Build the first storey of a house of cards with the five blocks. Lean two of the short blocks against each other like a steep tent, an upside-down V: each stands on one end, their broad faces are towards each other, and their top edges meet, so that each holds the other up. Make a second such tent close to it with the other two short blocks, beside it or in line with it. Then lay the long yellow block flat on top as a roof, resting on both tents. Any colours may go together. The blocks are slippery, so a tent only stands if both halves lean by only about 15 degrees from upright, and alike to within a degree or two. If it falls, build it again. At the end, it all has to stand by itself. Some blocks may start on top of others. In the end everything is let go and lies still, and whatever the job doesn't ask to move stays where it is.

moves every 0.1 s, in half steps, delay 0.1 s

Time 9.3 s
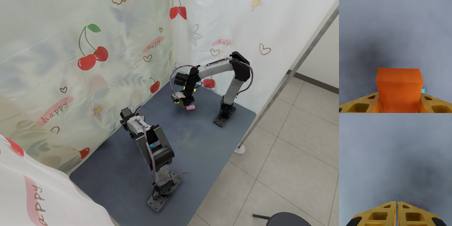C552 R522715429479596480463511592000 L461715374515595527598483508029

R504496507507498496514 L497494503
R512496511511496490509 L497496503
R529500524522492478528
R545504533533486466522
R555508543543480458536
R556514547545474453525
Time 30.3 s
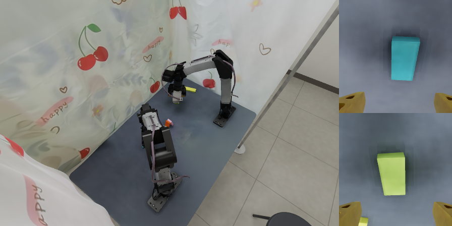C552 R511715455497598518400496502065 L466716366480598500514503401062

R506500506504492494500 L495498491495504504500
R508500506503494495500 L497498491494504502500
R508500504503496495500 L497500492
R505500503 L499500496
hold
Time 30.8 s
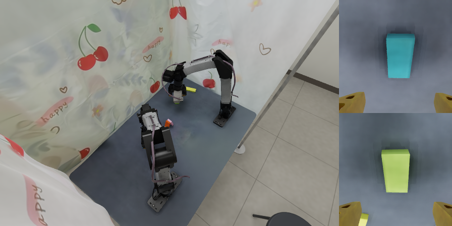C552 R511715455498598519400499498065 L466716365478598498511501401062

hold
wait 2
R499516503 L500514500
R497530505 L501528502
R501544504499498498500 L501544497500502500500
R509550503 L505554490
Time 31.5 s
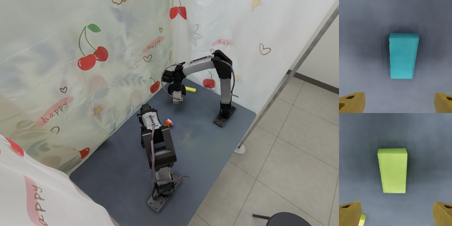C552 R510717456497598520400498498065 L465717367478597500511502401062

R519554500498498494500 L508554478493504498500
R521548499497500492500 L506546481493502498500
R521540499497500492500 L507538483495502497500
R518536498498500494500 L507534483
R520534497 L507534483495502497500
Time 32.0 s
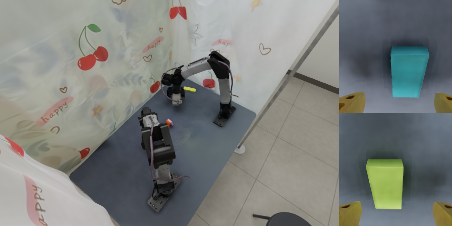C552 R509723457497598520400498496065 L465724367477597500510502401062

R521534499496502495500 L507532483495500497500
R521534499496502495495 L507532483495500497500
R520536497496502495495 L507532483
R523530499498502494500 L507528483
R523524499498502494500 L506522481
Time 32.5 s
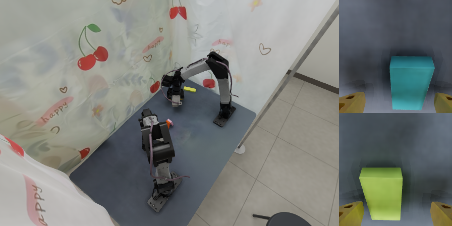C552 R508726457496598521400497495061 L465727367477597500509502400062

R523520499496502495500 L506518481
R521518499496502495500 L507516483
R521518499498502494500 L507516483
R516514499 L507516483
R511508501 L504512486
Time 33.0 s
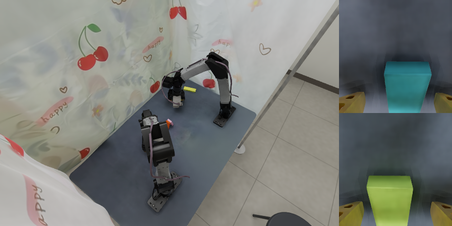C552 R510728456498598520400499495061 L465729366478597499509501400062

R504504501 L502506493
hold
hold
R503502501498502501494 L501502497500500500494
R503502501498502501494 L501502497500500500494
R504502499499500498489 L502502499500500500489
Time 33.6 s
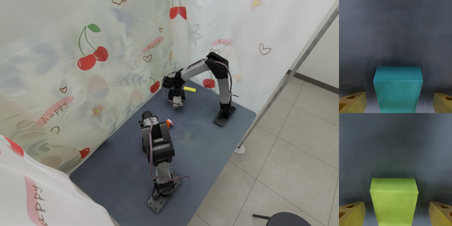C552 R511729456499598520400499496057 L465730365478597498509500400059

R503502497499500498489 L502502499500500500489
R501502497500500500489 L502502499499500498489
R501502497500500500489 L503502501501500497489
R503502497499500498489 L504502501501500497489
R503502497497500499489 L504502501501500497489
